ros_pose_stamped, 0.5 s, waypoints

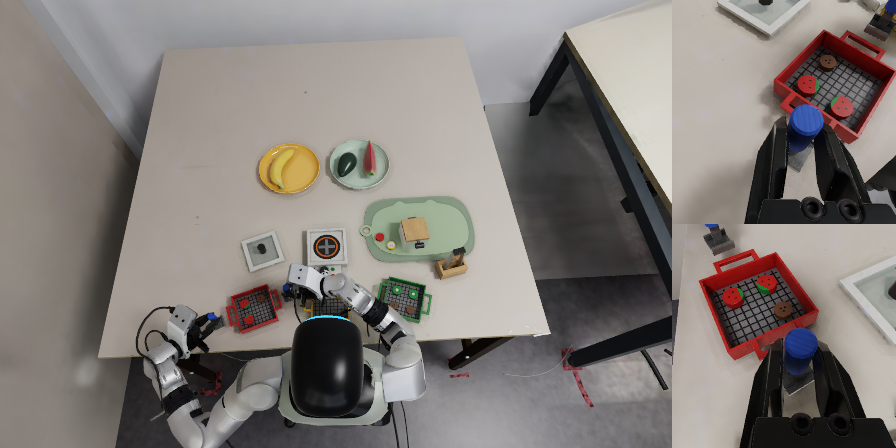R 242 129 78, 10 87 -48, 99 -12 -1, 18. L 169 308 76, 71 -49 -50, -57 -82 0, 18. Camera -99 -18 1095, 47 1 -88, 1 -100 -1
right_pose: {position: {x: 0.2423, y: 0.1289, z: 0.0784}, orientation: {x: -0.646, y: -0.570, z: -0.378, w: 0.339}}
right_gripper: {position: 0.0175}
left_pose: {position: {x: 0.1695, y: 0.3081, z: 0.0760}, orientation: {x: 0.828, y: -0.258, z: 0.474, w: 0.151}}
left_gripper: {position: 0.0177}

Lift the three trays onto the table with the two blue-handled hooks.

right_pose: {position: {x: 0.2664, y: 0.0499, z: 0.1135}, orientation: {x: -0.706, y: -0.495, z: -0.411, w: 0.296}}
right_gripper: {position: 0.0000}
left_pose: {position: {x: 0.2021, y: 0.3678, z: 0.0846}, orientation: {x: 0.848, y: -0.178, z: 0.487, w: 0.108}}
left_gripper: {position: 0.0000}
